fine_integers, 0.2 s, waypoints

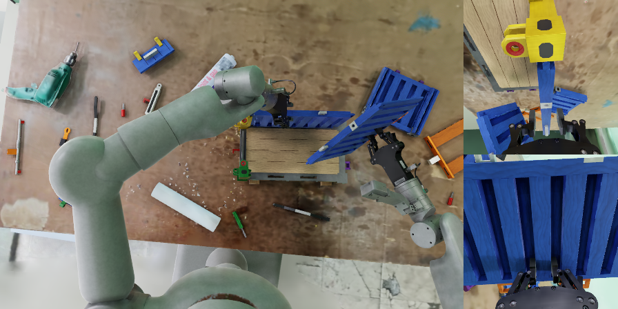R 477 -297 237, 82 52 -23, 45 -34 83, 21. L 504 -73 226, 6 -49 -87, 99 14 -1, 31. Camera 265 32 1150, 12 2 -99, 16 -99 0
47703,-29673,23698,15954,16095,17484,2079,50390,-7347,22586,17832,20483,-4825,3051

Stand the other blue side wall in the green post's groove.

47252,-27300,24036,15979,15729,18782,0,50394,-7346,22584,17832,20476,-4819,3162
